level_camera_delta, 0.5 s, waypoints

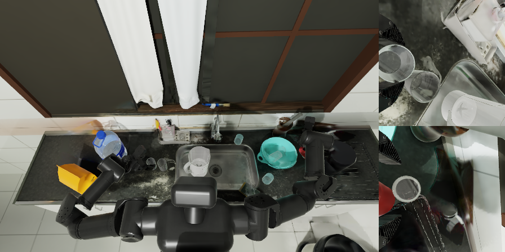R 716 1138 615, 49 79 36, 84 -33 -43, 79. L -273 1223 512, 48 80 36, 62 -1 -79, 52. Camera 1321, -2 84 54, 100 2 0

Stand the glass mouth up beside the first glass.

R521537518499501503501 L505516501498500501513
